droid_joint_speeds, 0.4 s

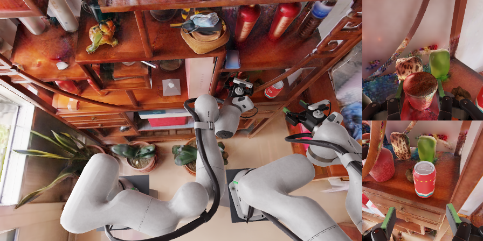R joints 20 -63 -103 -168 -5 168 -96, 338 -530 139, 83 30 -47, 34 -94 0, 83. L joints 65 -95 -109 -106 -25 198 -70, 504 -319 143, 90 -40 -19, -41 -91 1, 52. Camera -38 1 1122, 32 -1 -95, -6 -100 -1

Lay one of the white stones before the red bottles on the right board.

[0.00, 0.00, 0.00, 0.00, 0.00, 0.00, 0.00, 0.09, -0.16, 0.04, -0.04, -0.21, -0.01, 0.05, -0.01, 0.42]
